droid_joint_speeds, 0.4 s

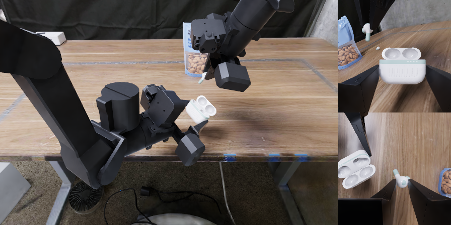R joints 20 104 89 -51 -12 -74, 392 -67 146, 30 33 -89, 94 5 34, 15. L joints -33 112 26 77 20 17, 325 -32 82, 60 -79 -14, -79 -56 -24, 57. Camera -18 17 376, 76 2 -65, 1 -100 -2

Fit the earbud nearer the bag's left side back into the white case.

[0.02, -0.19, -0.29, -0.05, -0.23, -0.55, 0.87, 0.00, 0.00, 0.00, 0.00, 0.00, 0.00, 0.81]
